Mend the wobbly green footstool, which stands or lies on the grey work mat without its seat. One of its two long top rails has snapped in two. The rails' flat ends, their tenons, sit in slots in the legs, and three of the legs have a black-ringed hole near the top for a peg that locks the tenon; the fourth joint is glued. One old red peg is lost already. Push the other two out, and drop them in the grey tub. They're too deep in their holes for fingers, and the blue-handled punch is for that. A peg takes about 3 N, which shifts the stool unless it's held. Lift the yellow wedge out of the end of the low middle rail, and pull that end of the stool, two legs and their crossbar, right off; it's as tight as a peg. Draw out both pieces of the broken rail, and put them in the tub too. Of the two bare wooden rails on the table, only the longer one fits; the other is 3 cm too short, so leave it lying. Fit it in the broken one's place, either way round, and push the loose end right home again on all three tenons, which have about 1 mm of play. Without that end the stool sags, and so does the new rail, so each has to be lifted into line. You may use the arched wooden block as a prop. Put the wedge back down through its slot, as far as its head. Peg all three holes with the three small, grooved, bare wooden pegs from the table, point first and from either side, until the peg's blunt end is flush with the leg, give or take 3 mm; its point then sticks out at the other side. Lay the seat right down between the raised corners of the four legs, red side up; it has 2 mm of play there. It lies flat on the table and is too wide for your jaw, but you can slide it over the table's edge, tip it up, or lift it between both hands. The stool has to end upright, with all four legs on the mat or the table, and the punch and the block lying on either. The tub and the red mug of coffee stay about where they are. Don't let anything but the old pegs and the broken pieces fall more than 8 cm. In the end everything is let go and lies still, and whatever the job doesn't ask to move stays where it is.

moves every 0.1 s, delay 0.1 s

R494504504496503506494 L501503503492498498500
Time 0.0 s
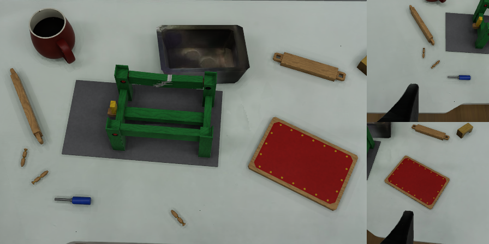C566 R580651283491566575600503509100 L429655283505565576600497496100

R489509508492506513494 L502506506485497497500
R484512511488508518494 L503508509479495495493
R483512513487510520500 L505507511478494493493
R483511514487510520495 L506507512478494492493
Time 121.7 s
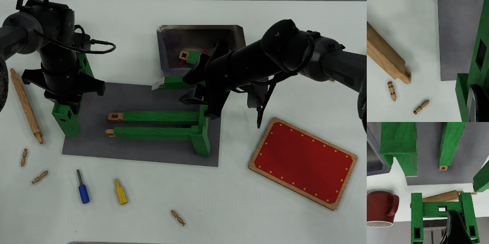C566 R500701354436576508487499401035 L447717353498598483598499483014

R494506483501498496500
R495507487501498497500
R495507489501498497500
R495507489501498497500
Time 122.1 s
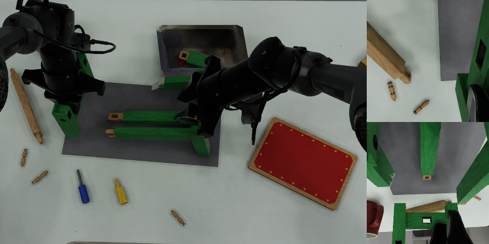C566 R498704347439579506489499401035 L447717353498598483598499483014

R496506490
R497507492
R497506493500499498500
R497506493
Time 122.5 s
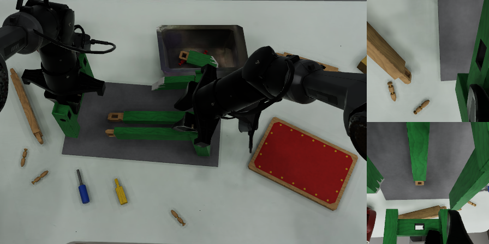C566 R497707345441581506490500401035 L447717353498598483598499483014

R497506492
R498507493500499498500
R498505495
R498503497
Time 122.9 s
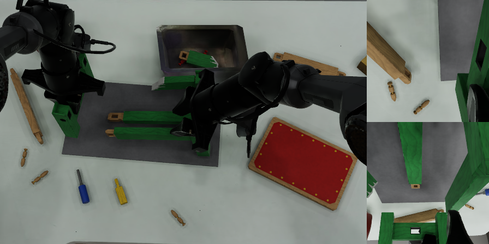C566 R497708343442581506490500400035 L447717353498598483598499483014

R499502498
R500501498
R500501498
R500501499
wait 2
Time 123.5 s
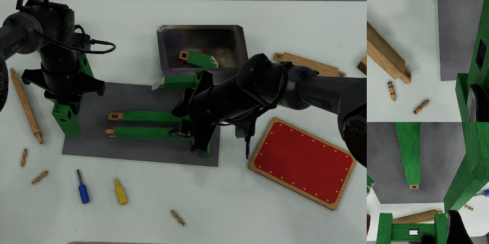C566 R496708342442582506490500400035 L447717353498598483598499483014

hold
hold
R494507500
R489514500
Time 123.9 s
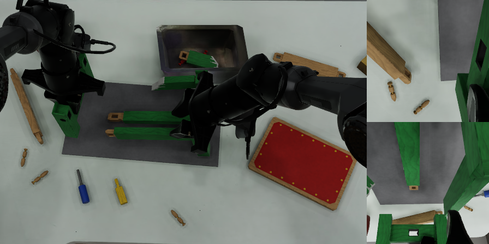C566 R496709342443582505490500400035 L447717353498598483598499483014

R485519501
R485518503
R488511504
R489508505
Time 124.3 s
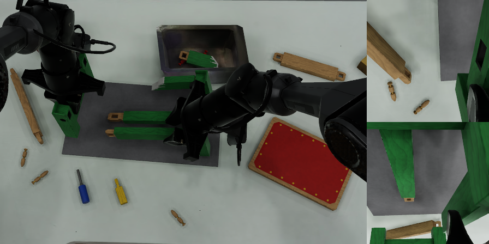C566 R493716341444583504491499400035 L447717353498598483598499483014

R490506505
R490505504
R491505503
R492504503
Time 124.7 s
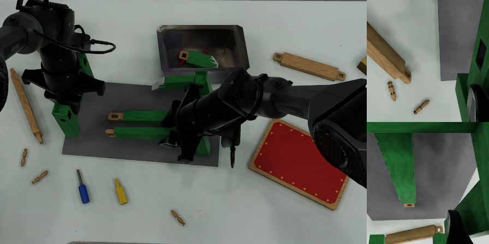C566 R491719341444583505491499400035 L447717353498598483598499483014

R492503504
R492503504
R493501504
R495500504
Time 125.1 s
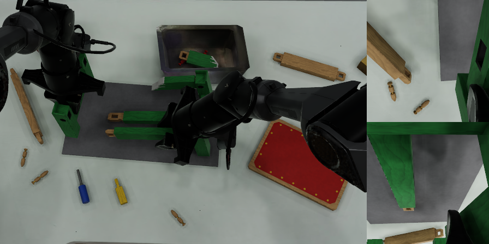C566 R489722341444583505491499400035 L447717353498598483598499483014

R496498504
R497497504
R497497504501500501466
R497497503501500501466
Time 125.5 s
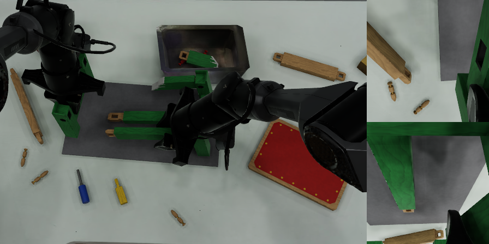C566 R489722342444583505491499400028 L447717353498598483598499483014

R497497503500500501480
R498498500500499500487
R499499500500499500487
R499499499500499500487
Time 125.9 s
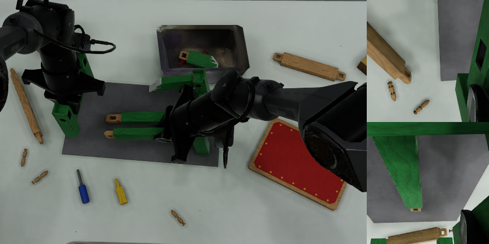C566 R488722343444582506490500401015 L447717353498598483598499483014

hold
hold
hold
hold
hold
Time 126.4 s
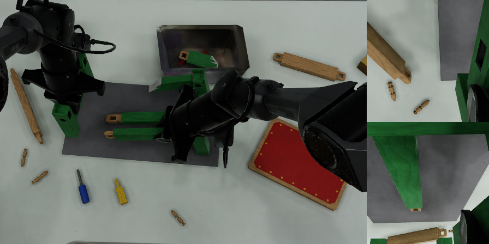C566 R488722343444582506490500400015 L447717353498598483598499483014

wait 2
R503497500500500505490 L505504499500499500490
R507494501500500510490 L509509497500497501490
R511492501501500514490 L513513496500495501490
R514490501501501516490 L513517496500494501490
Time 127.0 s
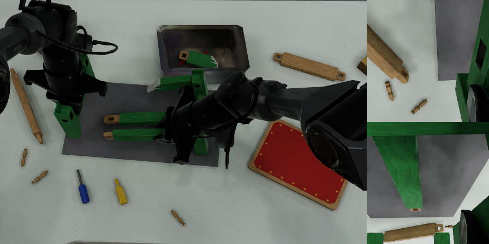C566 R489721342439579505492500400015 L449717353498598483599499483014

R512493501501501512490 L513519495500493501490
R509495501500502508490 L512519495499493501490
R507498501500502504490 L509515497499494501490
R505499501 L508513498499495500490
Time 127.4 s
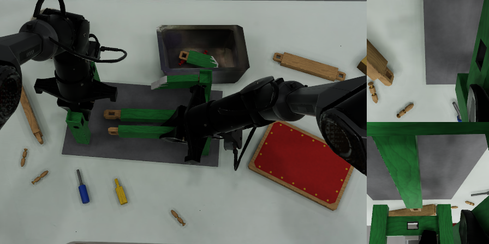C566 R491719342430571506492500400015 L452721351497598482599501489014

R505500500 L508511499500496500490
R504500500 L509510500501496500490
R504500500 L509509501501496500490
R504500500 L509509501501497500490
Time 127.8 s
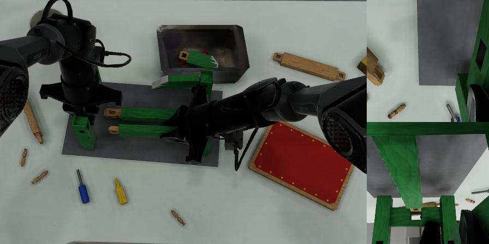C566 R491718342429570506492500400015 L454724350497598481600502492014

R504500500 L510509501
R504501500 L509507501
R503501501 L507506502
R502500501 L504505503
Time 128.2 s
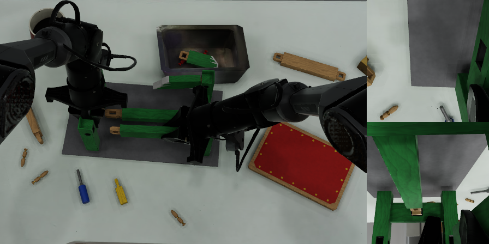C566 R492718342428570506491500400015 L456725349496598481600503493014

L503505503
L502504503
L503504503
L502503503
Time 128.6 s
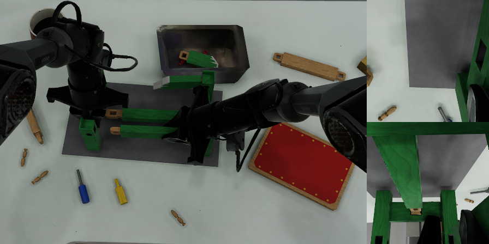C566 R492718342428570506492500400015 L456725349496598482600502493014

L501502502
hold
hold
hold
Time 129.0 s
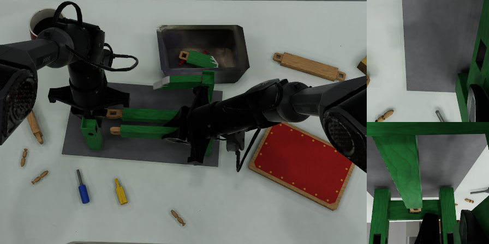C566 R492718342428570506492500400015 L457726350497598482600502494014

L501499499
L503499498500499501490
L504498497500498501490
L505497496
L505497496
L506498497
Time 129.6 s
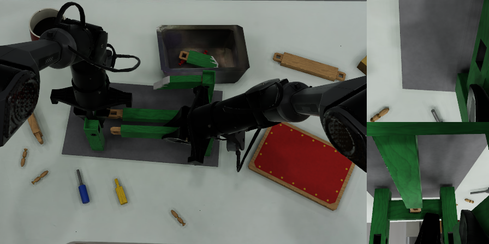C566 R492718342428570506491500400015 L458726350497598482600503496014

L506498497
L506498498
L506498498
L507498499
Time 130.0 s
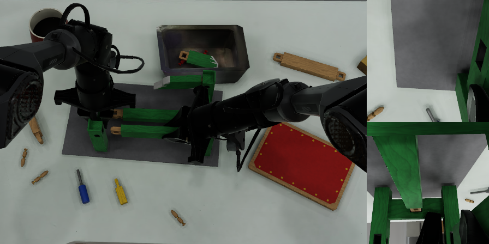C566 R492718342428570506491500400015 L460726349496598482600503496014

L507498499
L507499498
L504499498
L503499497
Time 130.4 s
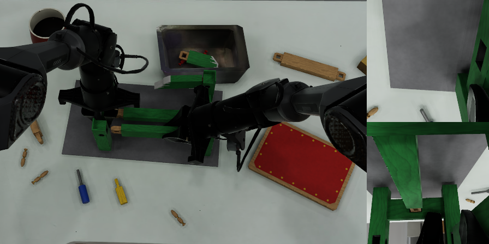C566 R492718342429570506491500400015 L462726349497598483600503496014

L501499498
L501499498
L501499498
L501499498
L501499498
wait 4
R497502499500500498490 L499501499499499500490
R496504498500500496490 L499502500
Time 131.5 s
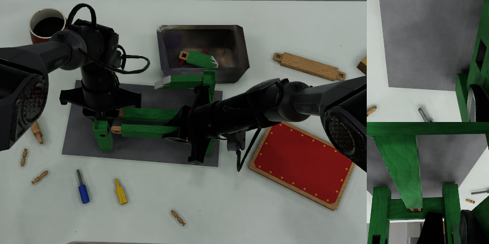C566 R492718342429570506491500400015 L462726349496598483600503496014

R497506498500500496490 L499503500499499498490
R500508499499501496490 L499504501
R502509499499502496490 L499503502500498497490
R503510499499502496490 L499503503500498497490
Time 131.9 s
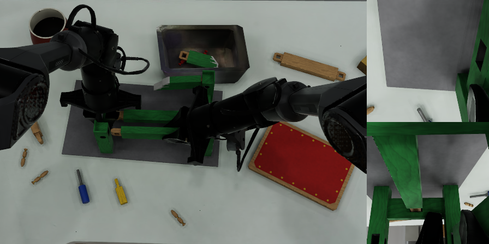C566 R492719342430572506492500400015 L462727349497598481600502497014

R502509500499502497490 L499503503501499497490
R502509499499502497490 L499502503
R502509499499502497490 L499502503501500499518
R502509499499502497490 L499502503501500499518
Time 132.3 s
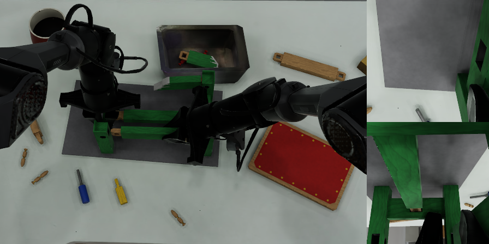C566 R492719342431572506492500400015 L462727349499598480600501498015

R502509499499502497490 L499502503501500499515
R502508498 L498503502
R502508498 L497503502
R502508499 L497502501
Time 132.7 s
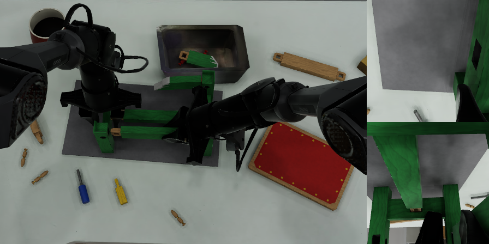C566 R492719342431572506491500400015 L463727349500598481600500498031

R502507499 L497502500
R502507499 L498502499
R502507499 L499502499
R502507499 L499501499
R502507499
R502507499
R502506499
R502507499
R502507499
R502507499
R502507499
R502506499
R502507499
R502507499
R502507499 L500489501
R502506499 L500478503
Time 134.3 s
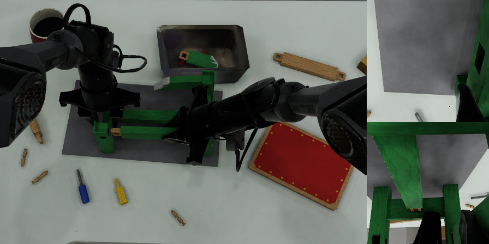C566 R492719342431572506491500400015 L462727350500598481600500499031

R502507499 L500468506
R502507499 L500460510
R502507499 L501458511
R502506499 L501459509
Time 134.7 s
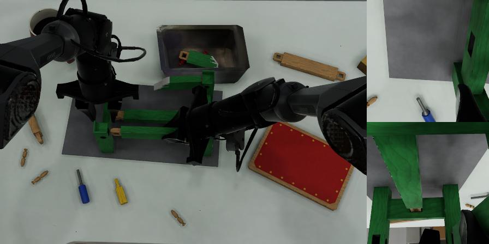C566 R492719342431572506491500400015 L462719351500598480600500499031

R502507499 L506466509502496499500
R502506499 L510472509502492498500
R502507499 L514480510502485497500
R502507499 L517485509502480497500
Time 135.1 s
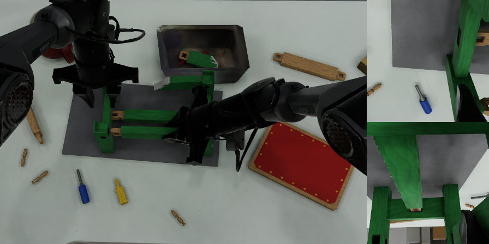C566 R492719342431572506491500400015 L463711354501598481600499503031

R502507499 L520488509502476496500
R502507499 L522491509502475495500
R502506499 L523492510502475495500
R502507499 L524493511502475495500
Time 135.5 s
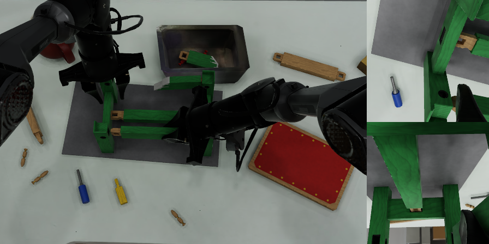C566 R492719342431572506491500400015 L468709355508598483596497527031

R502507499 L525494512501475495500
R502507499 L525496511501476494500
R502507499 L525497511500476494500
R502507499 L524497511499476494500
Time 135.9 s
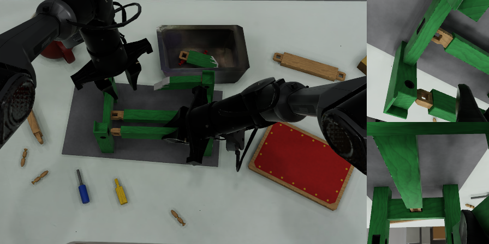C566 R492719342431572506491500400015 L474707358516598486585494552031

R502507499 L525496511499475494496
R502507499 L525496511498475494500
R502507499 L525496511498475494500
R502507499 L524496511498476494500
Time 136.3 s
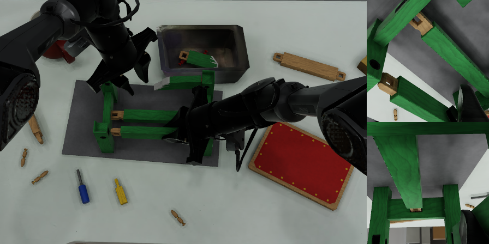C566 R492719342431572506491500400015 L480707361523597489568492573028

R502507499 L524496511497476494500
R502506499 L524496511496476493500
R502507499 L525496510496476493500
R502507499 L525496510496476493500
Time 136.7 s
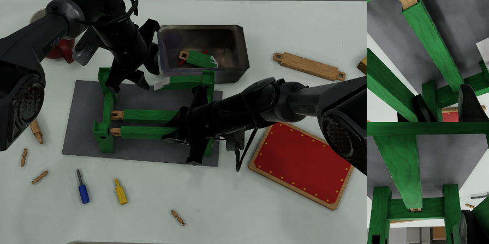C566 R492719342431572506491500400015 L485707364530595492546493588028

R502507499 L524496510496478494500
R502506499 L521495509496481494500
R502507499 L518495508496484495500
R502507499 L514496506498489496500
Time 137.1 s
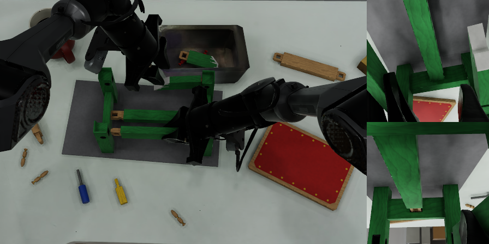C566 R492719342431572506491500400015 L491707366536593494524497597028

R502507499 L513496505498490496500
R502507499 L513496505498490496500
R502507499 L514496506498489496500
R502507499 L515496506498489495500
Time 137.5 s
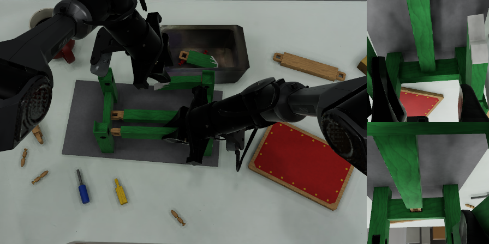C566 R492719342431572506491501400015 L493707367539592495513499599028

R502506499 L513496505498492496500
R502506499 L511496504499495497500
R502507499 L508496503500497498500
R502507499 L507496502
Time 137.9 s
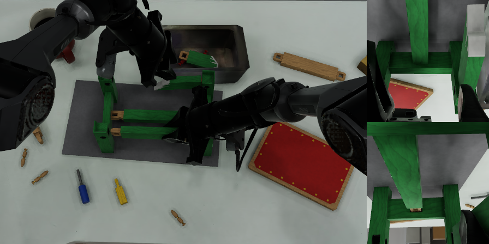C566 R492719342431572506491501400015 L495707369541591497505501600028

R502507499 L507496501
R502507499 L506496501
R502507499 L505496501
R502506499 L503497501
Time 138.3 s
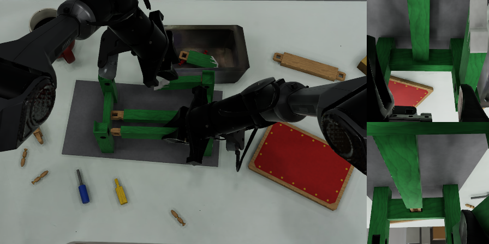C566 R492719342431572506491501400015 L496707368542591496505502600028

R502507499 L502498502
R502507499 L501498501
R502507499
R502507499
R502507499
R502506499
R502507499 L502504500501498501500
R502507499 L504509499500496502500
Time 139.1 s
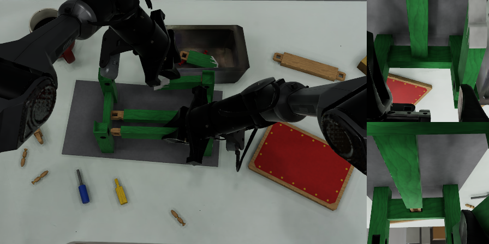C566 R492719342431572506491501400015 L497706369543590497504501600028

R502507499 L506515498500495503500
R502507499 L506520496499495503500
R502507499 L505524496499497503500
R502507499 L503525496499499503500
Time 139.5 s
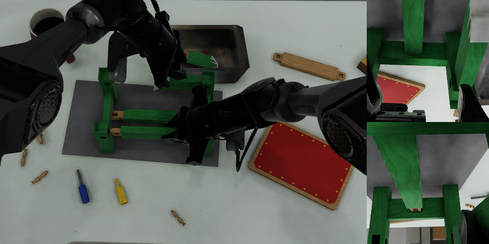C566 R492719342431572506491501400015 L500708369542591501498500600028

R502507499 L502523496
R502507499 L501519497
R502507499 L501517498
R502506499 L500514498
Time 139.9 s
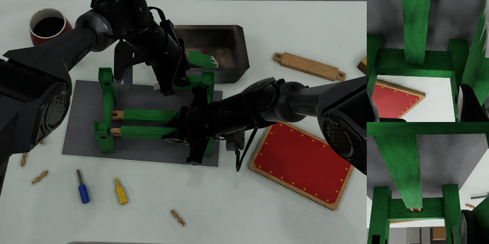C566 R492719342431572506491501400015 L502714368541591501497500600028

R502507499 L501512499
R502507499 L501511500
R502507499 L501510500
R502506499 L500509499
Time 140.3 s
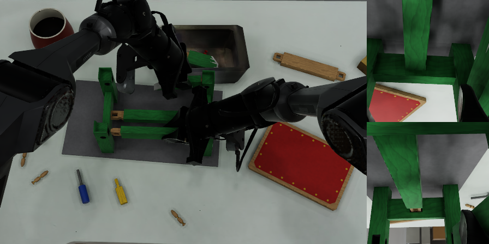C566 R492719342431572506491501400015 L502716368541591501497500600028

R502507499 L499507499
R502507499 L498506499
R502507499 L498505499499500501481
R502507499 L498505499499500501481
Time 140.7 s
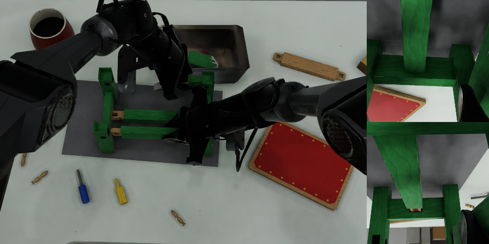C566 R492719342431572506491501400015 L503717368541591501497500600023

R502507499 L498505499499501501490
R502507499 L498505499499501501495
R502507499 L498505499499500501495
R502507499 L498505499500500501495
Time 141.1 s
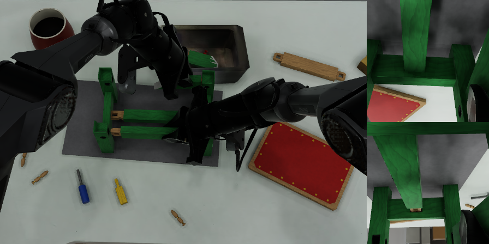C566 R492719342431572506491501400015 L503717368540591501498500600014

R502507499 L498504499500500500504
R502507499 L498504499
R502506499 L498504499
R502507499 L499504499
R502507499 L499504499
R502507499 L499503499
R502506499 L499504499
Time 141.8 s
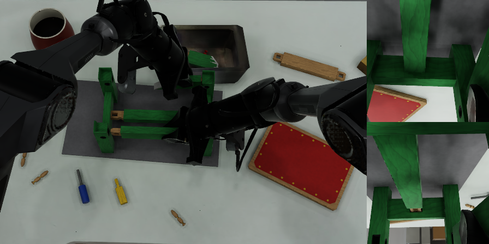C566 R492719342431572506491501400015 L503717368541591501498500600014

R502507499 L499503499
R502507499 L499503499
R502506499 L499503499
R502507499 L499503499
R502507499 L499503499
R502507499 L499503499
R502506499 L498501500500503504500
R502507499 L497498501500506507500
R502507499 L492498501500505506500
R502507499 L488499501499503504500
R502507499 L485499501
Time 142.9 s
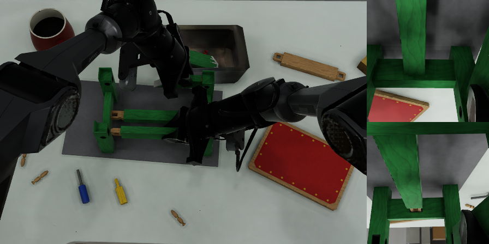C566 R492719342431572506491501400015 L503717369537593500502499600014

R502507499 L485499501
R502506499 L483499502
R502507499 L481499502
R502507499 L479499502
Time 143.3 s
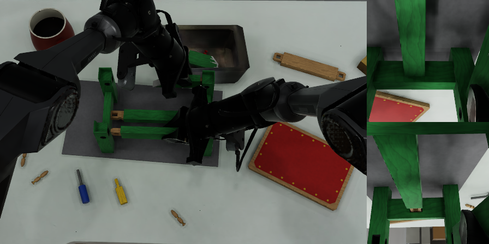C566 R492719342431572506491501400015 L502717369537593500503499600014

R502507499 L478499502
R502506499 L482498502
R502506499 L487498501
R502506499 L493495501
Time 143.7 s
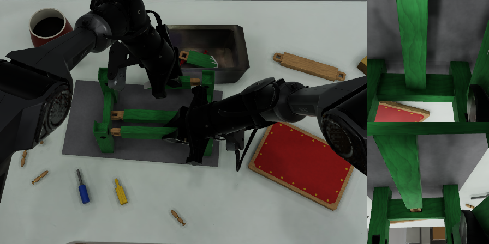C566 R492719342431572506491501400015 L496719369536593498502501600014

R502506499 L500492500
R502506499 L502491500
R502506499 L502491501
R502506499 L502491501
R502506499 L502491502
R502506499 L502492502
